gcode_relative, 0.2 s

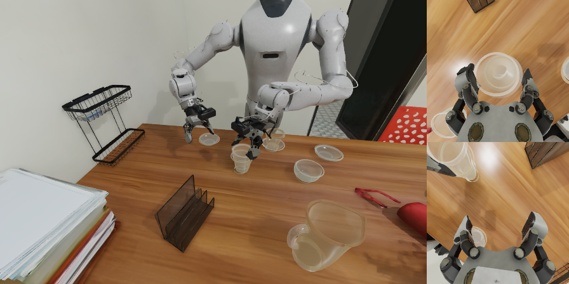R 444 -250 139, 39 42 -82, 74 -67 1, 114. L 467 -72 116, 43 -38 -82, -67 -74 -1, 96. Camera 1023 -32 565, -78 -22 -58, -25 97 -4

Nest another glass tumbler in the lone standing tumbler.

T1 G91 G1 X0.0 Y0.0 Z0.0 A0.0 B0.0 C0.0 S113.6
T2 G91 G1 X-0.3 Y0.0 Z-5.0 A0.0 B0.0 C0.0 S55.4
